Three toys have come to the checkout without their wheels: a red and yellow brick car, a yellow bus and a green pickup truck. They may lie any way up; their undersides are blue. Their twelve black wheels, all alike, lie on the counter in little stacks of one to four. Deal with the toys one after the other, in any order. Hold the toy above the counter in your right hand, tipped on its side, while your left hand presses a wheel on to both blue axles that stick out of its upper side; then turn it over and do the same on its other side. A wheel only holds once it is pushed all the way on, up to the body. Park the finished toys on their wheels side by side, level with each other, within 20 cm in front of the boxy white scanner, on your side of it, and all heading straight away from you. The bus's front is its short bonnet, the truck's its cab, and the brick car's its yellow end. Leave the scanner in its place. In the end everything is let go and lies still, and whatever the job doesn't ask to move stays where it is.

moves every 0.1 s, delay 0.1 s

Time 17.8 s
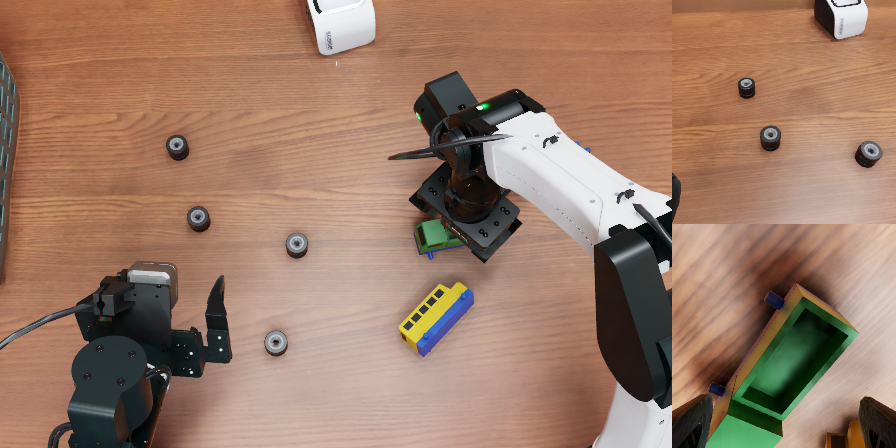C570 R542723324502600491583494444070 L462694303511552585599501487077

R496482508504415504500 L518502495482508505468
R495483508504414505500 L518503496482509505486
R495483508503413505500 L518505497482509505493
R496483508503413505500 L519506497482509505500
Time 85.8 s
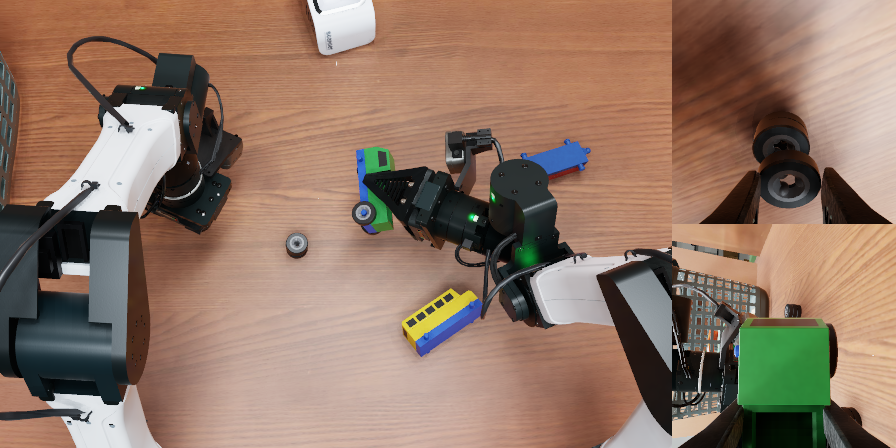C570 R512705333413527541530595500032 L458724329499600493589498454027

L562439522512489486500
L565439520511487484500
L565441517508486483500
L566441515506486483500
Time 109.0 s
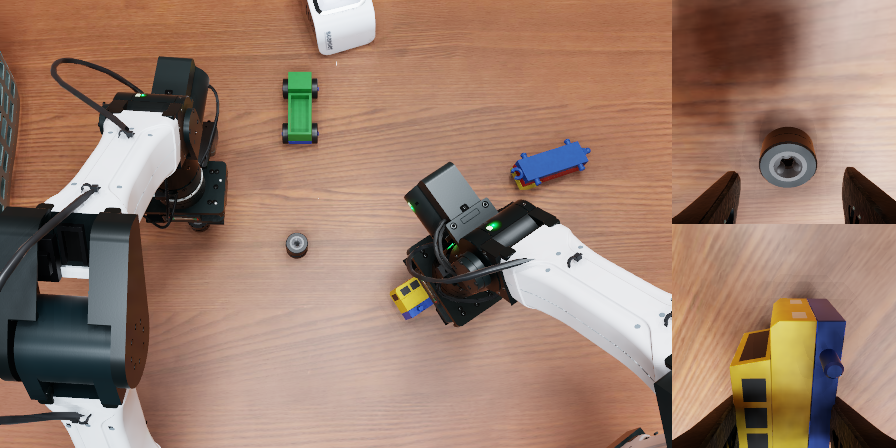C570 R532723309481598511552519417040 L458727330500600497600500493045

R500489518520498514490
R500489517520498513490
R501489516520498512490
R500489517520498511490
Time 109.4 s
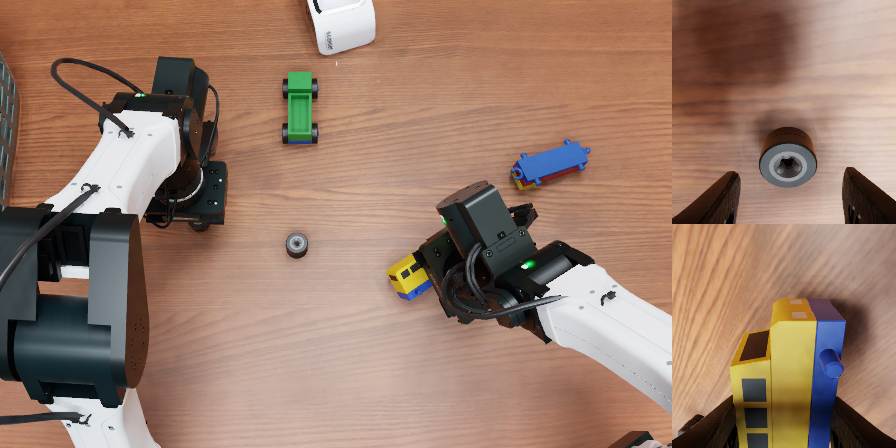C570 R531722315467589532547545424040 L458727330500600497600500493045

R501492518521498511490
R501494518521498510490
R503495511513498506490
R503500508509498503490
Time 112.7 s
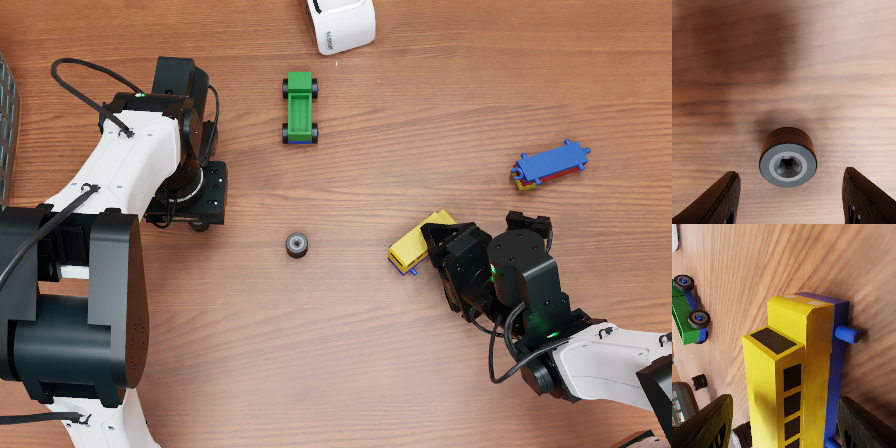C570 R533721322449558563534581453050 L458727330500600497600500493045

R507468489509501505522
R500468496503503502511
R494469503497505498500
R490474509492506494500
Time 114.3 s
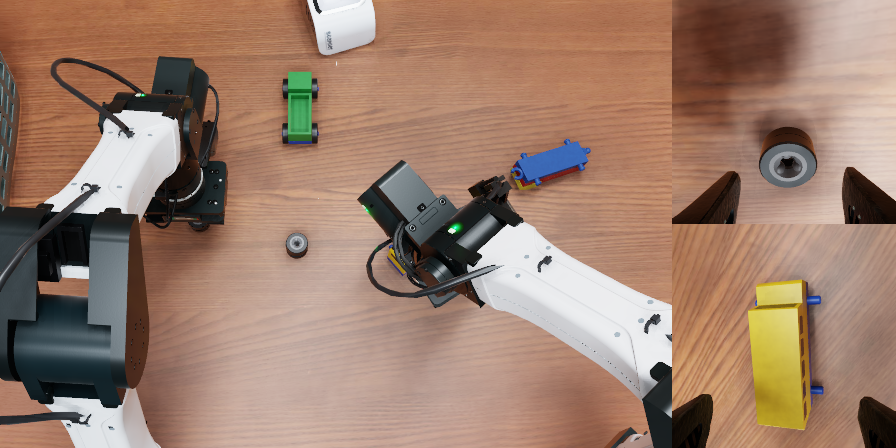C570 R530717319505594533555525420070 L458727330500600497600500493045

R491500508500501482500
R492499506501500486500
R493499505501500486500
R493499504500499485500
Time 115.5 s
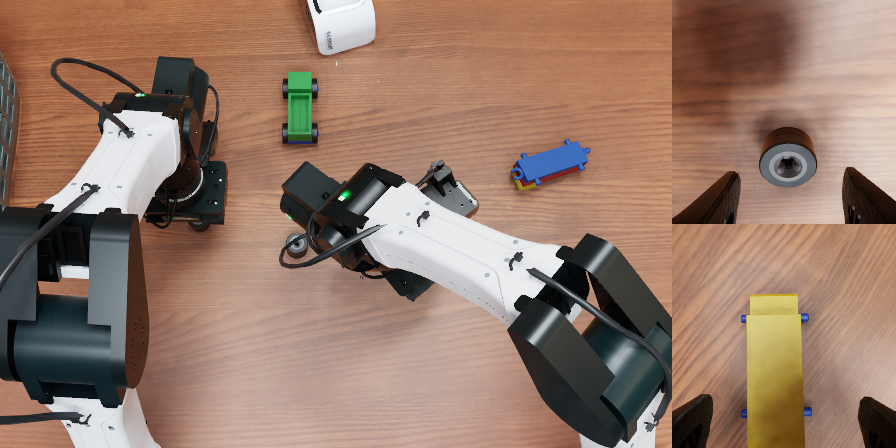C570 R529720320538589526559498420070 L458727330500600497600500493045

R496498500
R497498500
R499499500
hold
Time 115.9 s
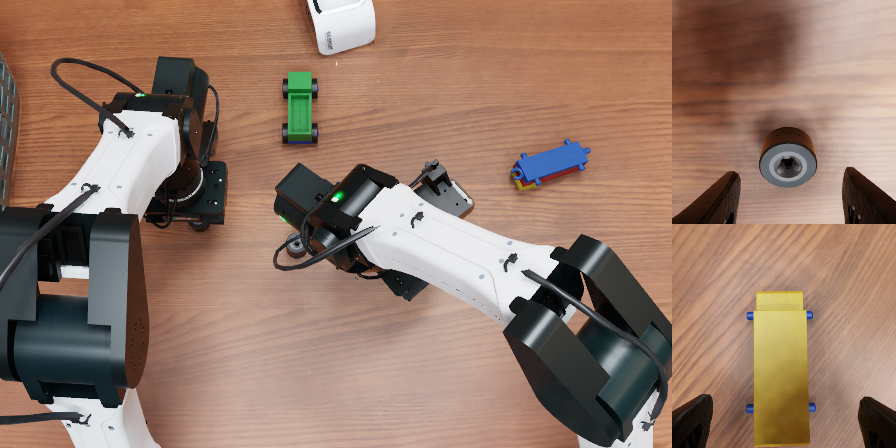C570 R528719320539588528560499420070 L458727330500600497600500493045

hold
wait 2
R503506503 L500503500500500500495
R507512505 L499506501500500500495
R511519507500499500500 L499508500500500500494
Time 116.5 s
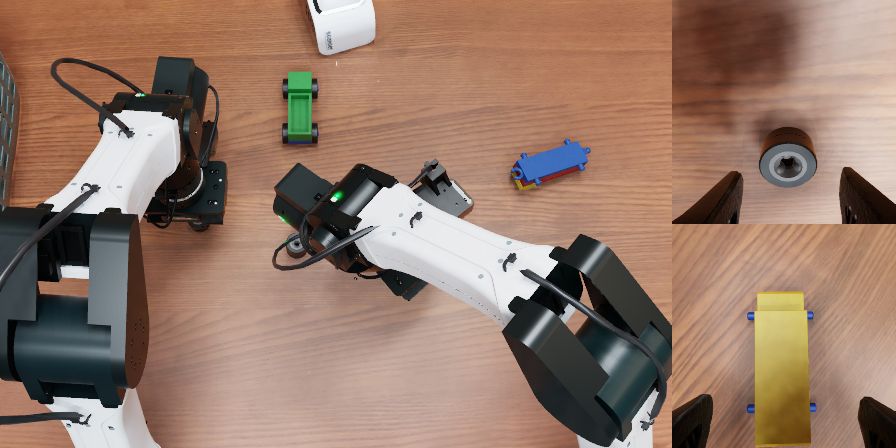C570 R528719321538588528560499420070 L458727330500600497600500493041

R515523506 L499509500
R519523504498498497500 L499510497
R518520503498498497500 L499511496
R516516502498498497500 L499512495
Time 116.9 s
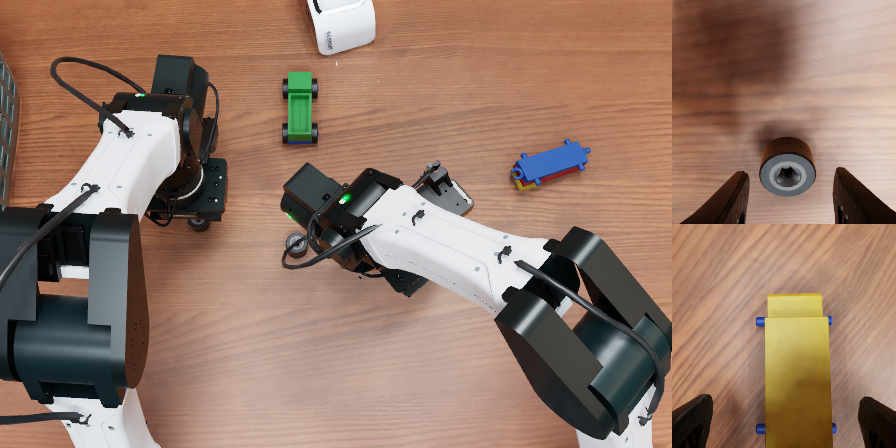C570 R529725323536588530560502420070 L458727331500600500600500493037

R515514501497498497488 L499512494497500500500
R514514501497498497488 L499512493496500500500
R514514501498499498492 L499512493496500500500
R514514501498499498500 L499512493496500500500
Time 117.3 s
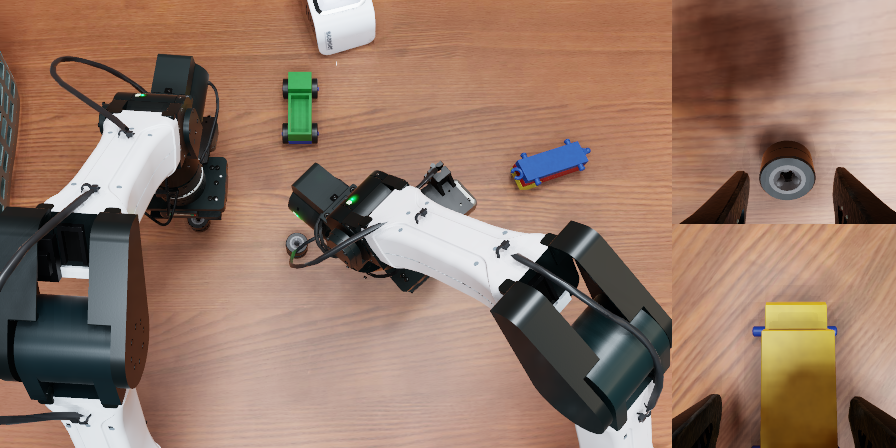C570 R530728325536588531561502421061 L458727332500600500600500493037

R514513500498499498500 L499512493496500500500
R513510499497499497500 L499512493496500500500
R512508498497499497500 L499509494497500500500
R510507498498499498500 L499506495
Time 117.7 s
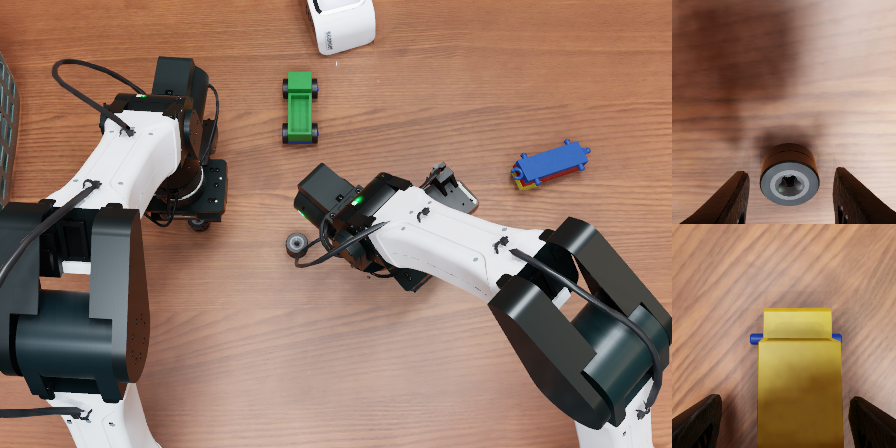C570 R531730325536588531562502421061 L458729331500600498600500494037

R510506498 L500503497
R510506498 L500502498
R510505498
R508503499
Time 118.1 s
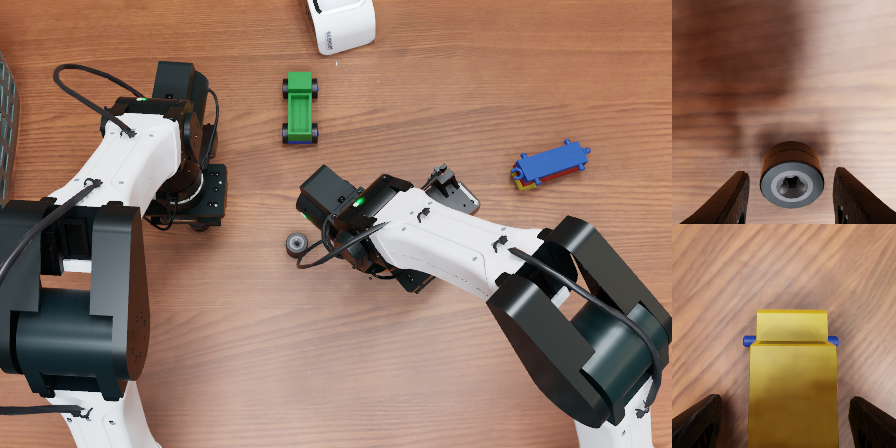C570 R533731325537588530562501421061 L458730330500600497600500494037

R504501500
hold
hold
hold
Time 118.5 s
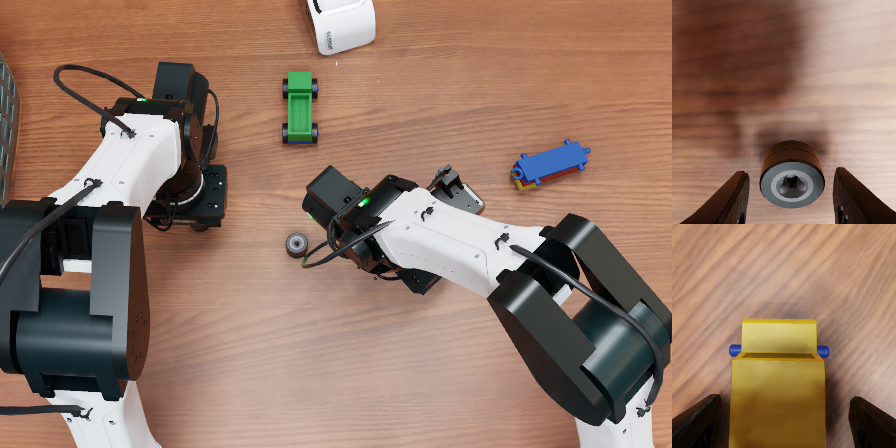C570 R534731325538588529562499422061 L458730330500600497600500494037

R500498500500500500460 L500500500500500500495
R499498500500500500460 L500500500500500500495
R499498501500500500461 L500500500500500500494
R499498500500500500470 L500500500500500500494
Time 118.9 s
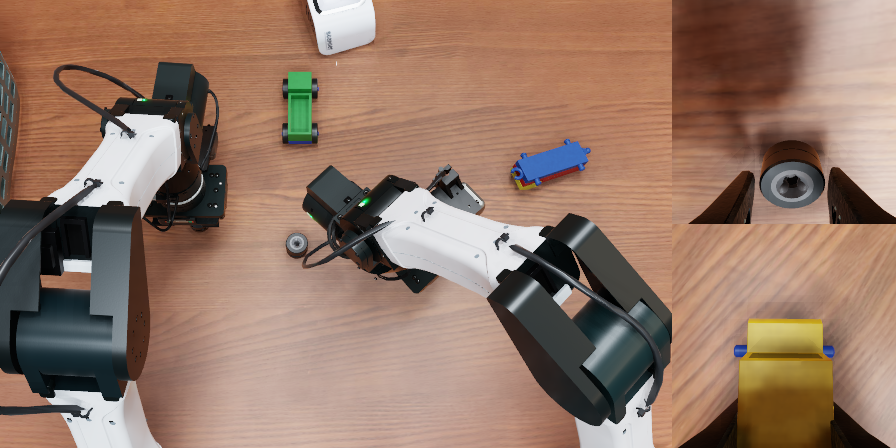C570 R534732325538588529562499422032 L458730330500600497600500494031

R499498501500500501470 L500500500500500500494
R499499501500500501470 L500500500500500500494
R499499501 L500500500500500500495
R499499500 L500500500500500500495
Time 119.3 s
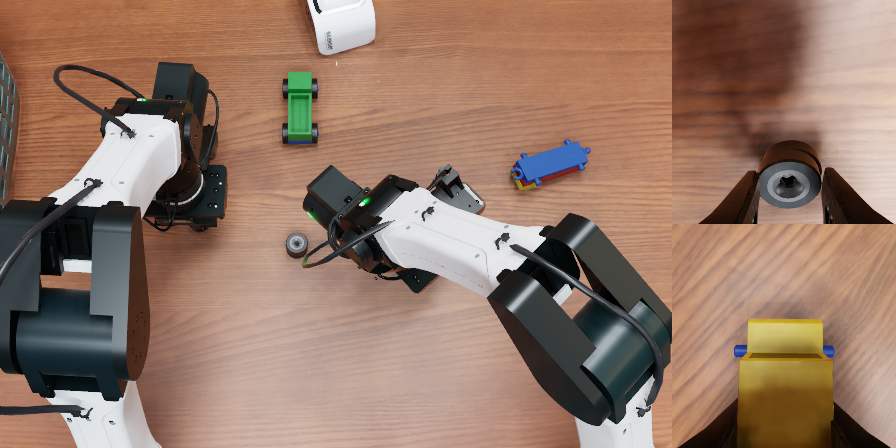C570 R534732325538588529562499422032 L458730330500600497600500494027

R498491501 L500500500500500500507
R498483501
R497472501501501508490
R492462504503502516490
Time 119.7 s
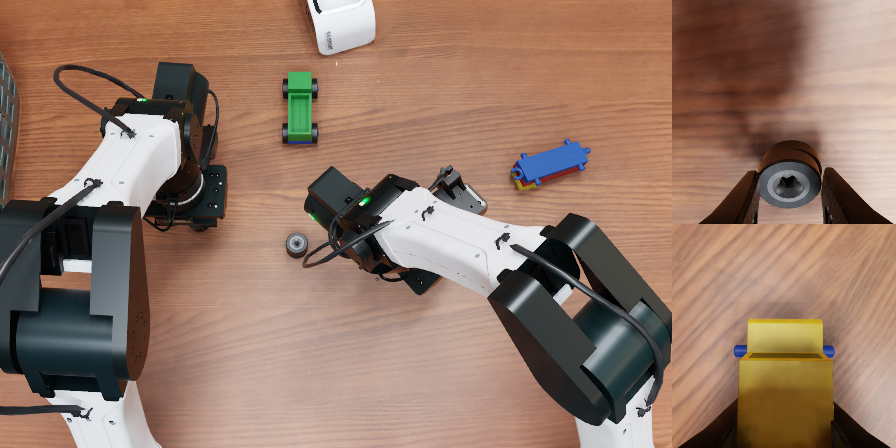C570 R535730323539588527562497422032 L458730330500600497600500494027

R492459503504502522490
R493467498502500525490
R495478492501498525490
R494484490500496526490
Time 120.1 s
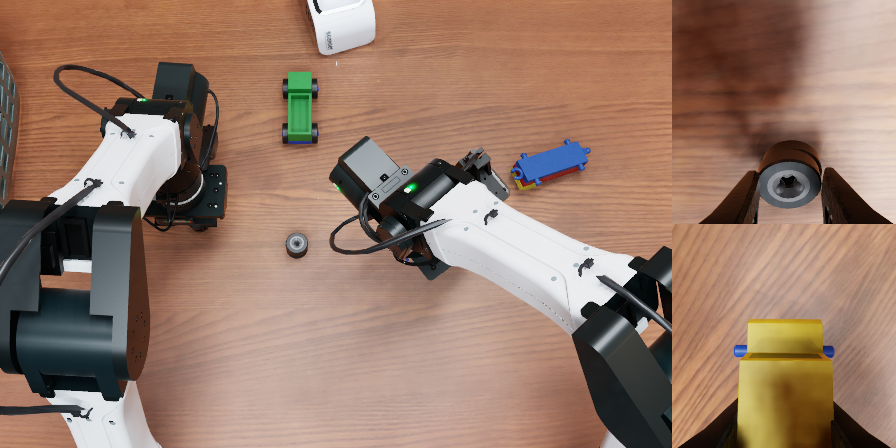C570 R534717326517593532558517420032 L458730330500600497600500494027

R493486489501495526490
R492487490502493526490
R491489489503492525490
R490491489504490525490
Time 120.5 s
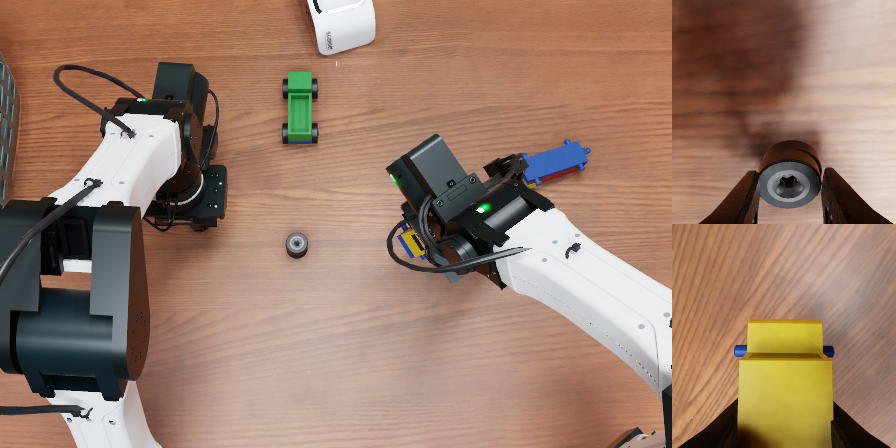C570 R533713325494593537554534423032 L458730330500600497600500494027

R489492488506489524490
R489492488507488524490
R489492487508487523490
R489492488509486522490
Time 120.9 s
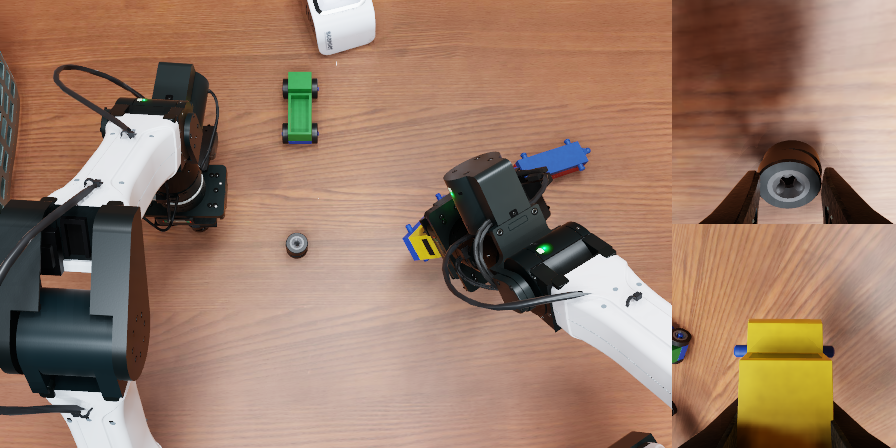C570 R532710324470584546547555431032 L458730330500600497600500494027

R488493487511485521490
R488493487512484520490
R488494486513483518490
R488493485514482517490
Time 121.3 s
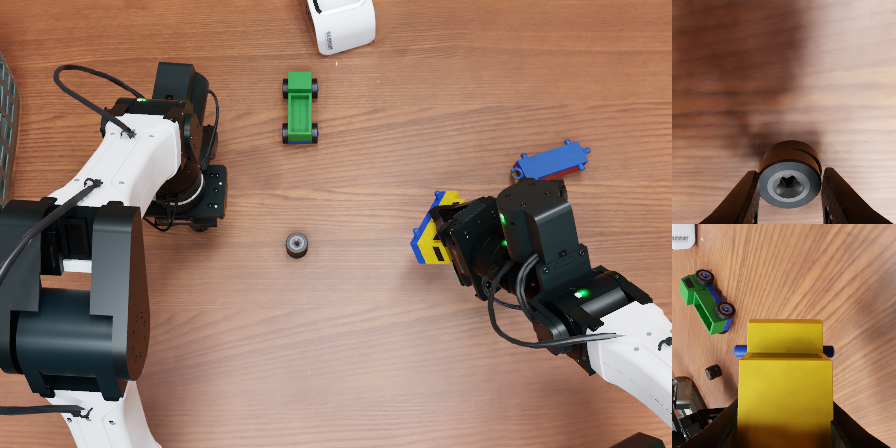C570 R532707323447564555538576448032 L458730330500600497600500494027

R488494485515482515490 L501491508503500500500
R488494484516481514490 L502483515507501500500
R488495484515482511490 L510474506505504499500
R489500483512483509490 L518465497503507499500
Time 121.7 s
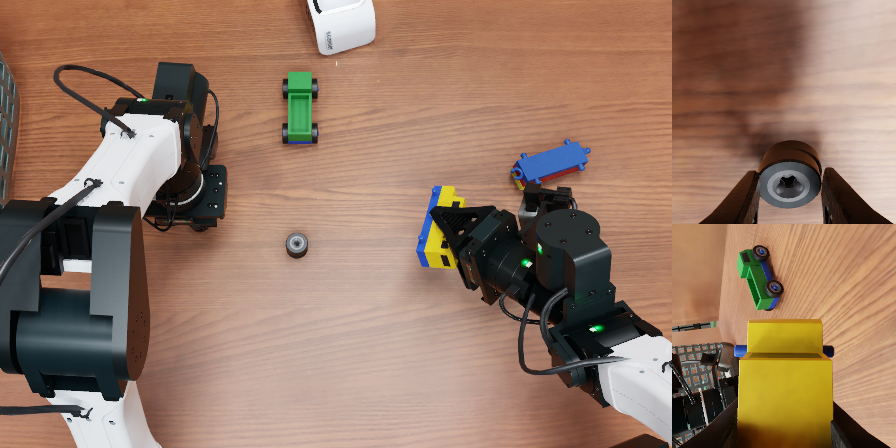C570 R531703322432542560530591471032 L458730330500600497600500493027

R490504484509484507490 L523458493503508498500
R491504485508486505490 L533455497507511496500
R491503486507487504490 L538456500509513495500
R492502486508488504490 L542459498509514494500
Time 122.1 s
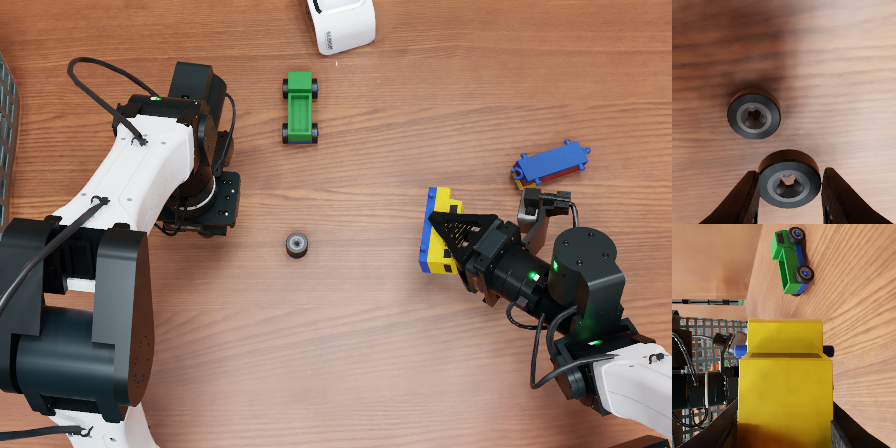C570 R530703321424530558527595485032 L465722325500600494599499483027

R493502488506489503490 L535465500508511494500
R494504488503491502490 L535465498508511493500
R494502489503491502490 L537463496508512493500
R494500490504492502490 L543460494508514493500
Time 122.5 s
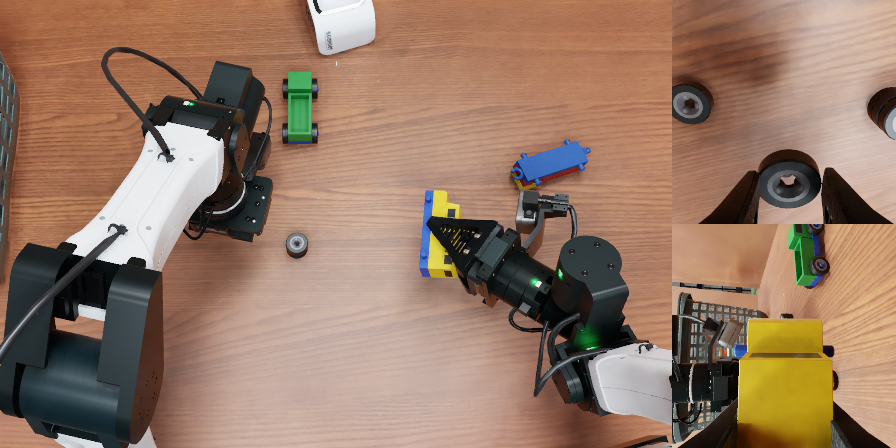C570 R529703320421525556525597492032 L473717323503600497596497473027

R495502490502493502490 L536463496508511493500
R495503490500493501490 L536464497508511493500
R495502492500494501490 L538463494507512492500
R495501492500495501490 L544459492507514492500
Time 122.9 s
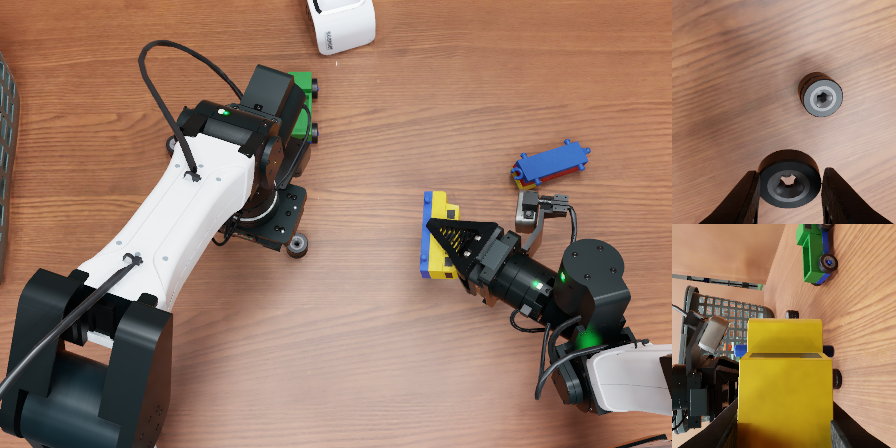C570 R529703319420522555524597496032 L484711320506600499591494460027

R495502493500495501490 L537462495507512492500
R496501494500496501490 L536462495507512492500
R497501495500497500490 L538462492506512491500
R498500497 L544459489506514491500
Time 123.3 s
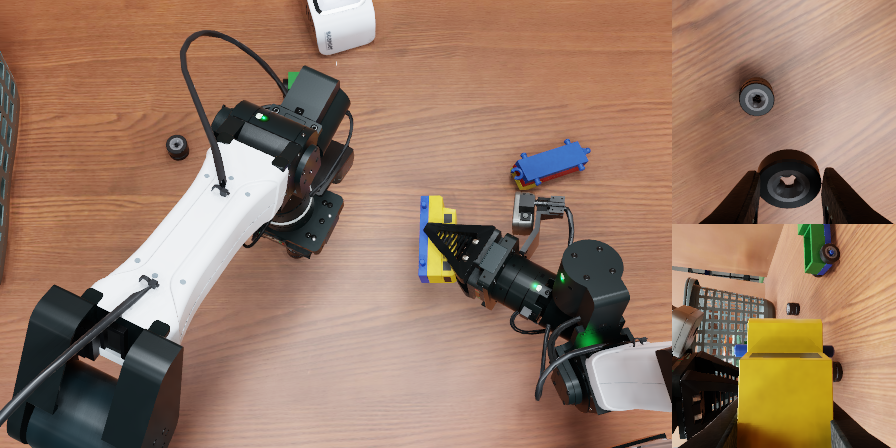C570 R528703318418522552524597496032 L493706318509600500586492450027

L537462492506512491500
L537463491506512491500
L538464489506513491500
L544463486506515490500
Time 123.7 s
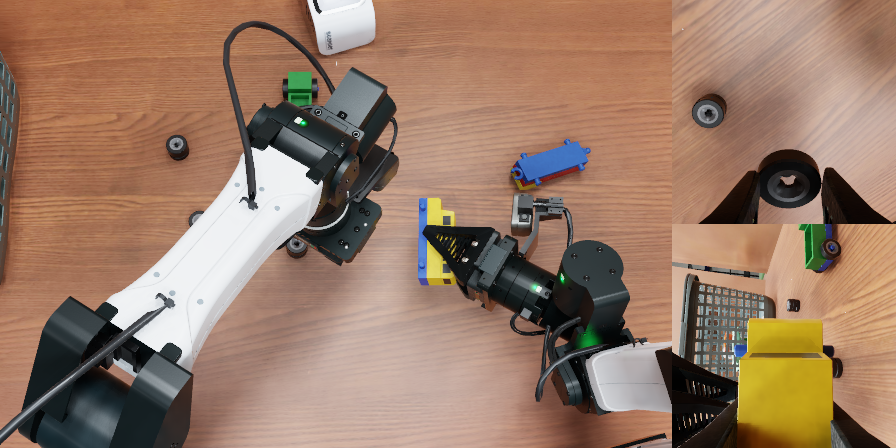C570 R528703317417522552524597497032 L504700315514599500578489439027

L537468489505512491500
L533475489503511492500
L530482489502509493500
L531486489502509494500
